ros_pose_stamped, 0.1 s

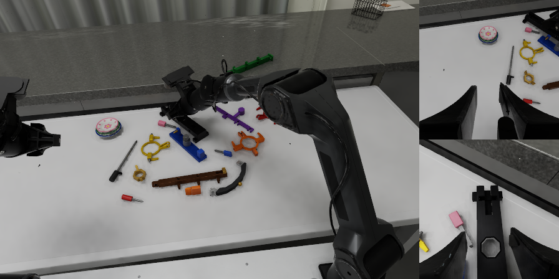R 506 14 53, 54 41 -74, 61 -80 0, 46. L 238 264 225, 69 -4 -72, -12 -99 -6, 27. Camera -172 -31 582, 72 -4 -70, -9 -99 -4
right_pose: {position: {x: 0.5057, y: 0.0136, z: 0.0529}, orientation: {x: -0.884, y: -0.298, z: -0.342, w: 0.116}}
right_gripper: {position: 0.0461}
left_pose: {position: {x: 0.2384, y: 0.2644, z: 0.2251}, orientation: {x: -0.924, y: 0.068, z: -0.375, w: 0.004}}
left_gripper: {position: 0.0269}

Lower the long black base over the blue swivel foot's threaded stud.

right_pose: {position: {x: 0.4783, y: -0.0024, z: 0.0676}, orientation: {x: -0.899, y: -0.309, z: -0.291, w: 0.107}}
left_pose: {position: {x: 0.2384, y: 0.2642, z: 0.2253}, orientation: {x: -0.924, y: 0.067, z: -0.375, w: 0.003}}
left_gripper: {position: 0.0276}
